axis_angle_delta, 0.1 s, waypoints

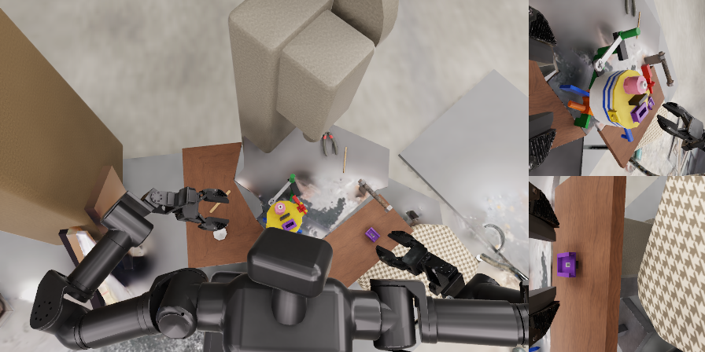R 234 -358 48, 50 50 -71, -72 70 -1, 51. L 278 182 182, 7 -82 -57, -100 -9 0, 54. Camera 20 58 1302, 32 1 -95, 6 -100 1

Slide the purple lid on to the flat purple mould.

right position: 0.8 1.2 -1.2; rotation: 0.37 -0.51 0.77 0.1; gripper: 5.0
left position: 0.0 0.0 0.0; rotation: 0.85 -0.21 0.49 0.2; gripper: 5.4
